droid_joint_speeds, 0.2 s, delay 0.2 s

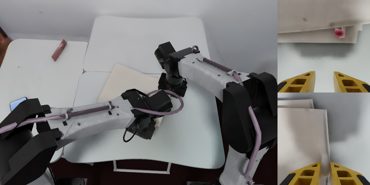R joints 26 114 82 -53 6 46, 356 -123 53, 12 -5 -99, -35 -94 1, 9. L joints -56 105 70 -49 -4 -33, 206 -8 51, 12 -5 -99, -38 -93 0, 21. Camera -1 -7 713, 48 1 -88, 3 -100 0

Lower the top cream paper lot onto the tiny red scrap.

[0.03, -0.03, -0.05, 0.00, 0.01, 0.08, 0.97, 0.00, 0.00, 0.00, 0.00, 0.00, 0.00, 0.78]
